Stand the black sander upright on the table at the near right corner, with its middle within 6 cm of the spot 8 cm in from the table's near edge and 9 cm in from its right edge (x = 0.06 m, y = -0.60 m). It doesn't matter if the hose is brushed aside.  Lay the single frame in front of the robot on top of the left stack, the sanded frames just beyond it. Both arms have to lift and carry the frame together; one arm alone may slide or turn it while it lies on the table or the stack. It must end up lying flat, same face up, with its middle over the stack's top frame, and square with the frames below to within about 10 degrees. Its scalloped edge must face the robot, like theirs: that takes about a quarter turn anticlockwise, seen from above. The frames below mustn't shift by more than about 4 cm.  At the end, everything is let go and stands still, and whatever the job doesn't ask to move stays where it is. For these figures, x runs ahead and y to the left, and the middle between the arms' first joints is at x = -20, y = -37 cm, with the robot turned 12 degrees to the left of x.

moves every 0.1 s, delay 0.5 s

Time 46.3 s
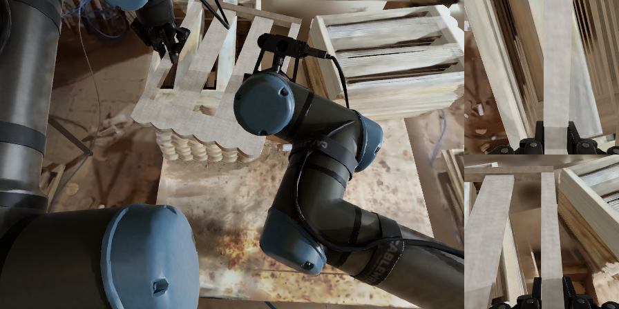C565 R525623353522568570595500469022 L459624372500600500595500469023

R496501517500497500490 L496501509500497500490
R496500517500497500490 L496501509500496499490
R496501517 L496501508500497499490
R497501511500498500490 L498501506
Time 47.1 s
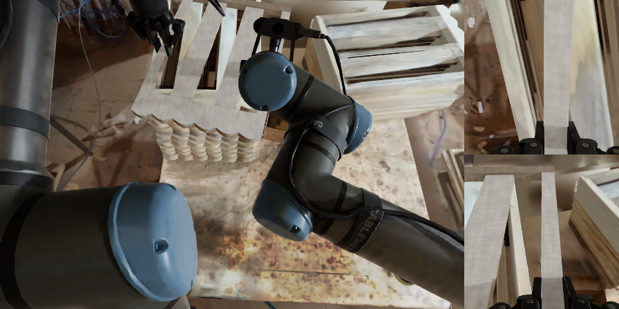C565 R523622365517568571597500477022 L455625378500600500597500477023

R496501517500497500490 L496501509499497500490
R496501517500496500490 L496501508500497500490
R496500517500497500490 L496501509500497500490
R496501516500497500490 L497501509500497500490
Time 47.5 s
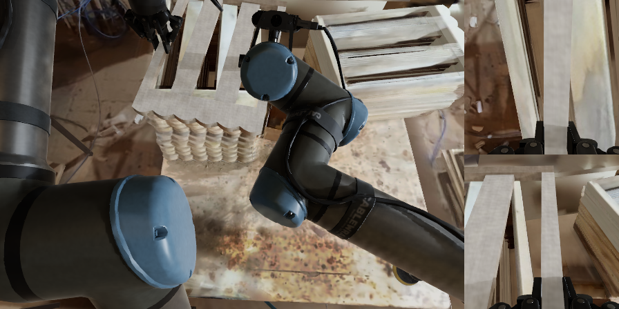C565 R522623369515568572598500480022 L454624381500600500598500480023

R497501511 L498501506
R497502511500497500490 L498502505499497499490
R496503513 L498503506
R496503517500497500490 L497503509500497499490
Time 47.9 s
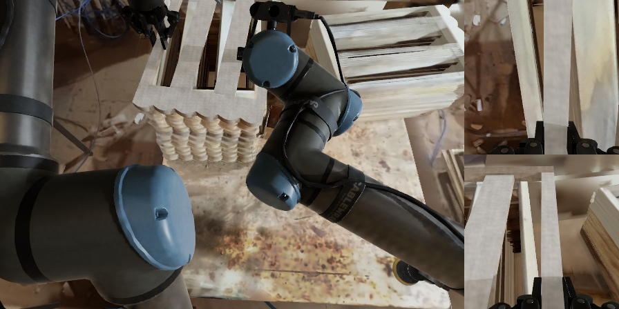C565 R521622375512568572599500484022 L452624384500600500599500484023

R496503516500497500490 L497503509500497500490
R497503514500497500490 L498503507500497500490
R497503513500497500490 L498502507500497500490
R497503511 L498502506
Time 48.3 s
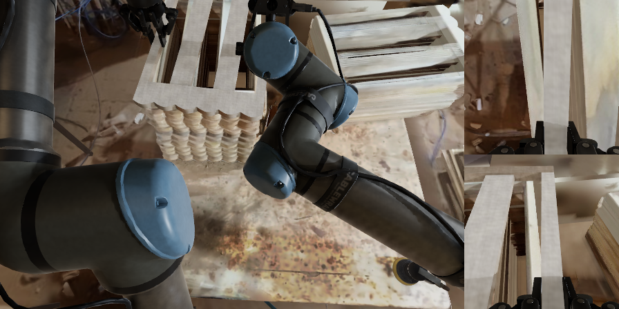C565 R520623380509568573599500487022 L451625386500600500599500487023

R497503511500498500490 L499502506500498500490
R497503510 L499502505500498500490
R498502509499498500490 L499502504
R498502508 L500502504499498499490
